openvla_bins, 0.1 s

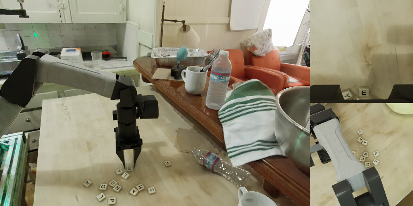R -82 196 611, -3 88 47, 98 -6 17, 27. Camera 482, 4 -89 -46

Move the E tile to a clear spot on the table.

128 129 129 128 128 129 94
